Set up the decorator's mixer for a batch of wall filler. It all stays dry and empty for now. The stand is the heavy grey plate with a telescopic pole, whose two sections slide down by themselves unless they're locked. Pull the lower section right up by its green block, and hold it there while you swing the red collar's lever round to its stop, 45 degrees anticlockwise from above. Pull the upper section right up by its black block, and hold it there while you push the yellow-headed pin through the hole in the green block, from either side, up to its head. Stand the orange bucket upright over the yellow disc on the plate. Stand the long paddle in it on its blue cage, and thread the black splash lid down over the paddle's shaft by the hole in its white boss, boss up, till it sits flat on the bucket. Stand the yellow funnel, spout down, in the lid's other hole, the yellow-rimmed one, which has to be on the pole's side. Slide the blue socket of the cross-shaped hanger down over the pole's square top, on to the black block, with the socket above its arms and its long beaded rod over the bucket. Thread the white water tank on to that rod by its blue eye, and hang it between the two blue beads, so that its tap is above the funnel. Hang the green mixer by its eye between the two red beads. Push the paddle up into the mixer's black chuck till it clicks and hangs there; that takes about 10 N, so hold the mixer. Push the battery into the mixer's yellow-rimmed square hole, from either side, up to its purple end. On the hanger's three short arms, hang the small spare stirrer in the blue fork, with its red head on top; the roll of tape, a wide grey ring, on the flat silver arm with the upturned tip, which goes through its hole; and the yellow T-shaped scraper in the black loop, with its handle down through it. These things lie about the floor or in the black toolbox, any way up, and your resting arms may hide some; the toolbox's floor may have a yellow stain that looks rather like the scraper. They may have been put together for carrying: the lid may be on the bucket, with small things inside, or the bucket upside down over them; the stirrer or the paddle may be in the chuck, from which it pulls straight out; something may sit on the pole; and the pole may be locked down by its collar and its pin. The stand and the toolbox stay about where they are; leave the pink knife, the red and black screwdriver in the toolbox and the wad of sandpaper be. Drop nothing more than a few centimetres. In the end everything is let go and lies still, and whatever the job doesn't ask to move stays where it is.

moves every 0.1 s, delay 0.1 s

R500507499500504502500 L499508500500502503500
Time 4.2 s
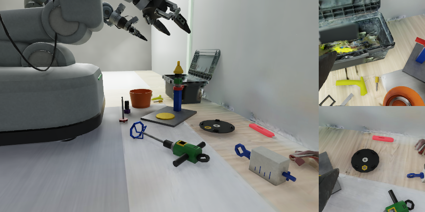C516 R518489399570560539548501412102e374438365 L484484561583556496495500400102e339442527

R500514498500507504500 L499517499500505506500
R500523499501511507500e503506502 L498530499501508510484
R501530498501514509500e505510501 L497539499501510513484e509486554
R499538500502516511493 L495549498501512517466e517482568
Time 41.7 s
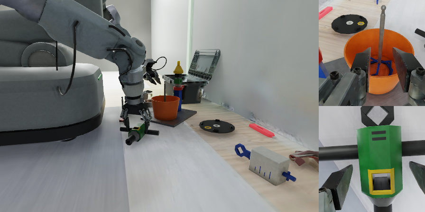C516 R480576422503598519596503473072e412463358 L500539493547536420414498449026e417443589

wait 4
R500489498
R499477496
R504468494500498498500
R508465494500496496500e487490495
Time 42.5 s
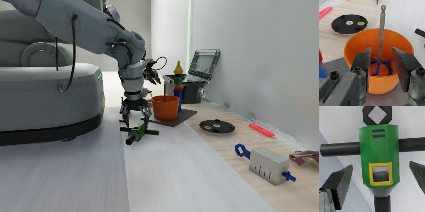C516 R480570421503598519596502473072e411461356 L500539493547536420414498449026e417443589

R521475496501493489500e481494502
R530485499502490483500
R536494497501488480487
R540497497501487478487e494494498
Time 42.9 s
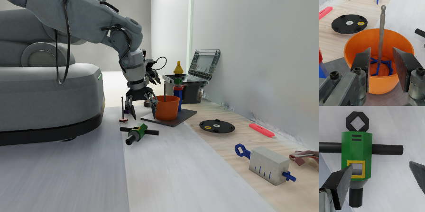C516 R490561420519596521598484486070e406457354 L500539493547536420414498449026e417443589

R541503496501486478482e498497499
R540507497501486478488
R541510497501487478484
R540512499501487479489
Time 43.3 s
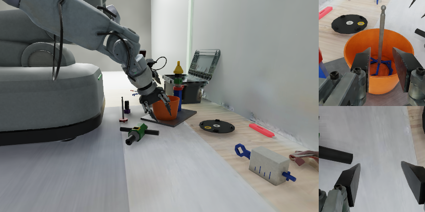C516 R509560420545584530587452505051e407456353 L500539493547536420414498449026e417443589

R540514500501486479487
R541515501501486478492
R541517502501486479495
R540518503501486479500
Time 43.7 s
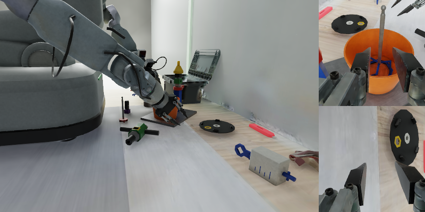C516 R526563422562565544564425519037e415461355 L500539493547536420414498449026e417443589

R537516504501488481500
R532516504501490484500
R524513503500493488500
R518510501500495492500
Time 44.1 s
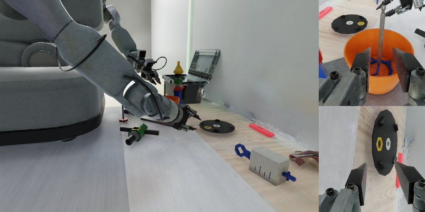C516 R540567425569546556537411527036e428468360 L500539493547536420414498449026e417443589

R508506501500497496500
R503504499
hold
hold
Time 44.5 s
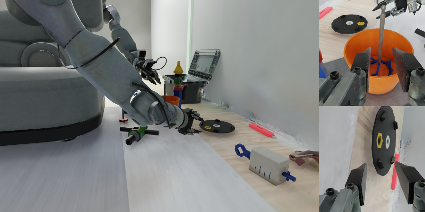C516 R544569425569542559531409528036e434471363 L500539493547536420414498449026e417443589

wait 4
R504505506500500500495
R509510512500500500495
R512512515501500500492
R513512514501500500494
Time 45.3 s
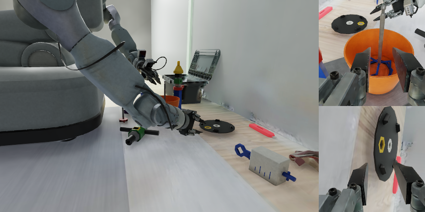C516 R546572428569542559531409528032e436473366 L500539493547536420414498449026e417443589

R511511511500500501494
R510508510
R509507507
R507506506
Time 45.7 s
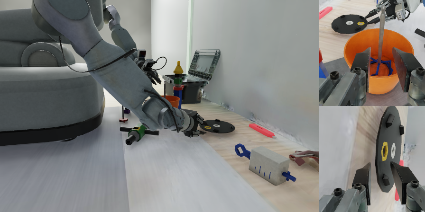C516 R550576433569542559531409527026e441476372 L500539493547536420414498449026e417443589

R504503503500500500474
R501501501500500500474
R499501500500500500485
R498503499500500501490
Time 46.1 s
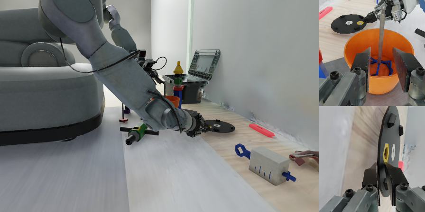C516 R552576434569541559531409527010e443477374 L500539493547536420414498449026e417443589

R498503499499500501490
R498503499499500501490
R497503498
R497504498
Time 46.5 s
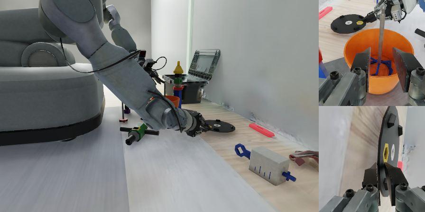C516 R553576435569541559531409527010e443477373 L500539493547536420414498449026e417443589

R497504498
R497504498
R497504497
R497504497
R497504498
R497504498
R497504498
R497504498
R497497498
R497491498
R498485498
R500482500
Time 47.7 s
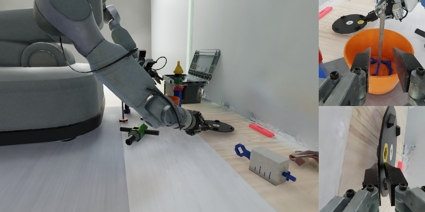C516 R551574434569542559532409528008e441476371 L500539493547536420414498449026e417443589

R501481500501500499493
R501480500501500499495
R502478500
R503475500
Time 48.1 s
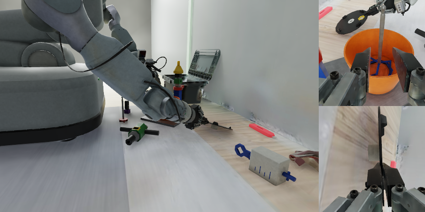C516 R551568434569542559532409528003e438474367 L500539493547536420414498449026e417443589

R503482500
R505488502
R504493501
R504494501
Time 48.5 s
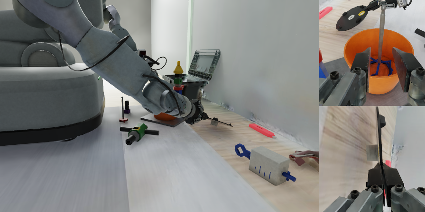C516 R551564434568543559532410528003e436472364 L500539493547536420414498449026e417443589

R504494501
R505494500
R505494500
R505494500
R505495500
R505495500
R504495501
R504495501
R504495501
R503495501
R503495501
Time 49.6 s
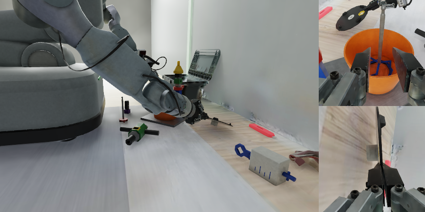C516 R551563434569542559532409528003e435472364 L500539493547536420414498449026e417443589

R503497500
R502498500
R502498500
R502497500
R502497500
R502498500
R502498500
R502498500
R502497501
R502497501
R502498501
R501498500
R501498500
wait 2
R496486499500501503498 L498499494501501497500
R492474497500502506498 L497497488503502493500
R480468494499503512498 L494494478505504489500
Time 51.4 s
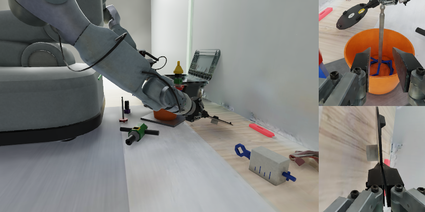C516 R550560433568545558535411527003e433470362 L500539492548537420414502450026e417443588

R468470492499504518498 L492492472506506486500
R460468490500505522498 L490491467507507484510
R459466489500506525498 L489490464509507482510
R461465488499506525498 L486488460509508480514e491513491
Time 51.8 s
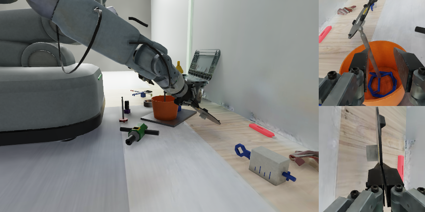C516 R537550428556564552563426524003e424460351 L497536481549535420413528459032e416446587

R463464488499505524498 L485486457509509479510e490515490
R465465487499505525498 L488486458509508479513
R468466485498506525498 L490485458509507479509
R471466484498506524498 L489487457510508479512
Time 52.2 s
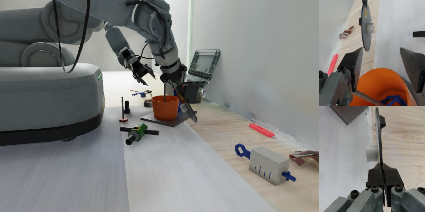C516 R521538421532582547588456517003e423449342 L492531465549532419423560477047e414451583

R472467484499506524498 L487488456510509479509
R474469483499506524498 L489488456509509479508
R476471483498506524498 L490489455509508479505e502520482
R480475484498506521498 L493491458509508481500e503520481
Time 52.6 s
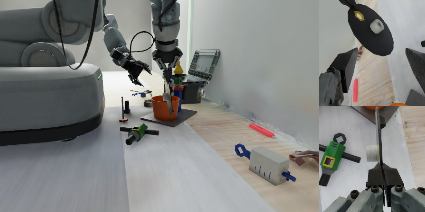C516 R507525415503590544599493508003e428442336 L488527447548529418445584497058e416457578

R483478486499505518498e523473485 L495493462508507483500
R486484489499504514498e522469484 L498495467508506484500
R488490489498502511498 L497497468508506485500
R491496496499501507498 L499499476506505488500
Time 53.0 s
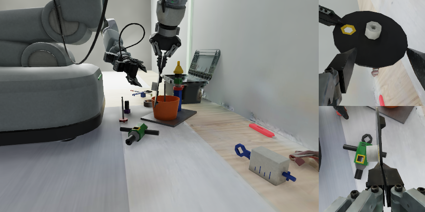C516 R501517410484589544599517501003e436433331 L485524432547527416469594513060e419464571

R498500498e511482493 L500500482504504492500
Re509482493 L501502492502501496500
R497502497 L501501498
R496502500
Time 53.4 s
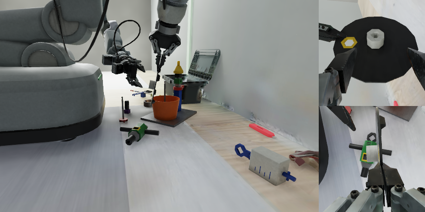C516 R500516409482588543598520500003e440427329 L486524426547526416480596518060e422467567

R498501500 L498501500
hold
hold
hold
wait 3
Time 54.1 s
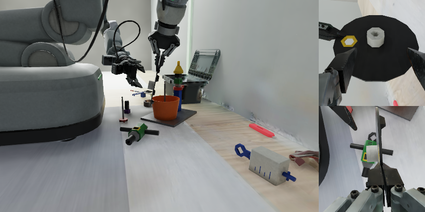C516 R499516409481588543598521500003e440427329 L485524426547526416480596518060e422467566

hold
L504501492501501500500
L508502484501502501500
L513502477
L516504476500502500500
L515505479500501500492
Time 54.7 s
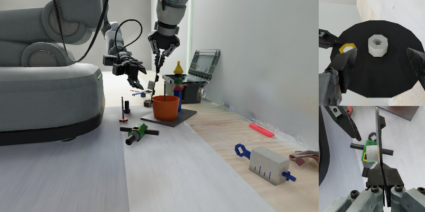C516 R499516409481588543598521500003e440427329 L487525419545527415479596519060e425470562

L515505484501500500492
L510505489501500500494
L509503492
L506502497500499500460
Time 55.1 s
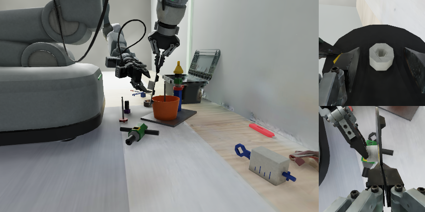C516 R499516409481588543598521500003e440427329 L491526412544527414479596520053e429473556

L505500499500499500460
L504500501500500500460
L503501501500500500473
L503501501500500500473e497501499
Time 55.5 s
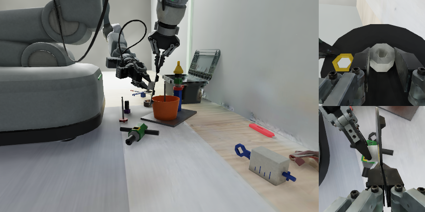C516 R499516409481588543598521500003e440427329 L492526411544527414479596520028e429473555

L503501501500500500473
L503501501
L503501501
L503501501
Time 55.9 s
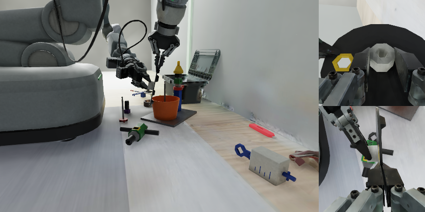C516 R499516409481588543598521500003e440427329 L492526411544527414479596519028e429474555

L503501501
L503501501
L502501501
L502501501
L502501501
R499500500500500500525
R499500500500500500525
R500500500500500500520
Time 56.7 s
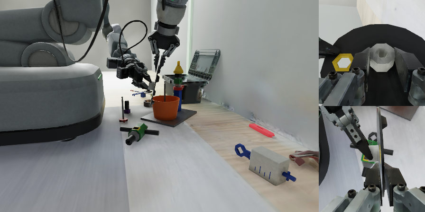C516 R499516409481588543598521500014e440427329 L493527412544527414479596520028e429474555

R502500500500500500506 L498497498
R502500499 L498497498
R501501499 L498498499
R501501499 L498499499
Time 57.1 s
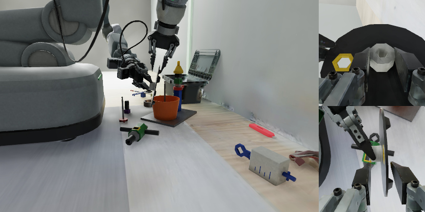C516 R499516410480588543598521501026e440427328 L493527412544527415479596520028e429474555

R501501499 L498499499
R501502499 L499499499
R501501499 L499499499
R504491493 L498499499
R506481488 L498498499
R510471483e502468491 L498499499
R510466482e501467491 L499499499
R509471490502499494500 L500498504498498503490
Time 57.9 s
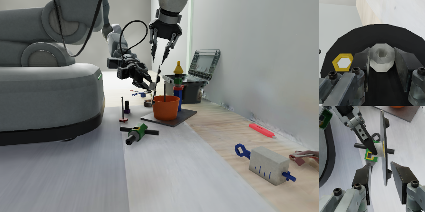C516 R500507405480588544598522501026e439421327 L493527412544527415479596520028e428474555

R505476502507497490500 L501498509496495506490
R500483516511495485509e463511504 L503496517493492509490
R500487524513494481509e461508506 L504495521491490512490
R495491530515493481517 L505494526490489514490
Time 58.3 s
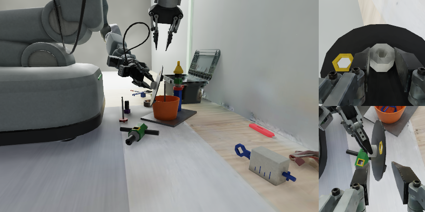C516 R502498409492584553600504509031e429423328 L495527417549527417467594511028e424473557

R495493532515494481512 L505492527490489514490
R495495534515494480517 L507490531489487515490
R494496535515493480512e468514515 L508489533487486517490
R493498535516493481517e474514515 L507489534487485518490
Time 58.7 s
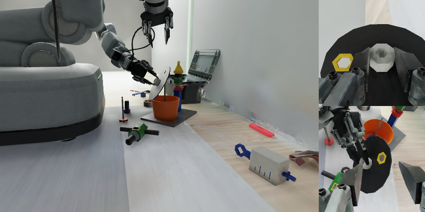C516 R501494422509571570595472517050e413430333 L498525430558527423446584489028e415471562

R492500535516493482512 L508489535487485517490e470492509
R492501535516493482517 L508488534487485517490e470492508
R494501536516493481511 L508490535487486517490
R494501536516494481516 L509491535487486517490
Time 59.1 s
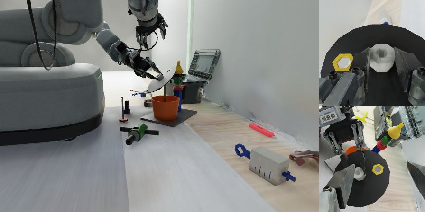C516 R498493437517549586580442517069e405437340 L502522445566531432432562462028e404467566

R494501536516494482511 L509492536487485517490
R495501535516493482509e556469459 L509494535488485517490
R490505534515491482500e579466453 L508496535488486517490
R486505534515491481500e574485472 L508497532489487516490
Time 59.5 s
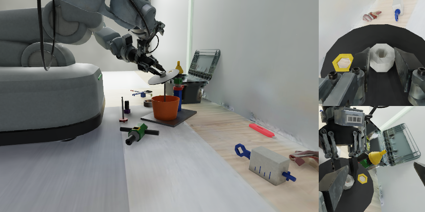C516 R498492451520525595560420508082e410441340 L506521460571538441430534437028e397463570

R484504534516490481500e559506492 L508499530490488514490e483495500
R486503531515491482500e543522506 L507501525490489513490e484498497
R491504527513493485500 L506505524491489513490
R497502519509496489500 L505503517493491509490
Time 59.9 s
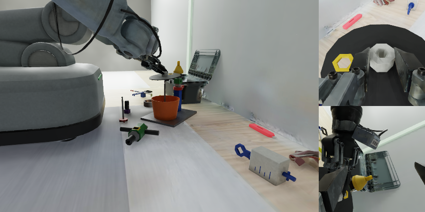C516 R493492463511501599536407497083e430442336 L509523473572545447438508422028e392461571

R500501513507497492500e517515509 L504502513495494506490
R501501506503498496500e515504502 L501501506497497503490
R500503502
hold
